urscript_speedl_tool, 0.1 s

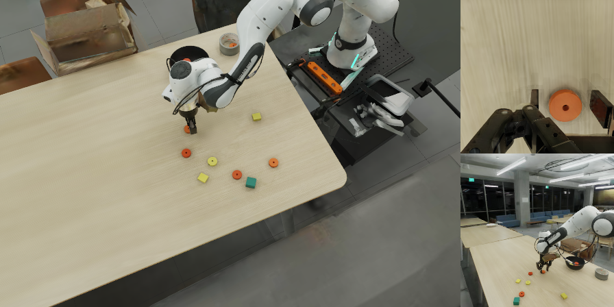R -150 1283 774, 1 100 1, 26 1 -96, 55. Camera 1303, 0 89 45, 100 0 0

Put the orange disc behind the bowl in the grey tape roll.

speedl(in_tool([0.000, 0.000, 0.000, 0.00, 0.00, 0.00]), a=5)
rq_move(91)
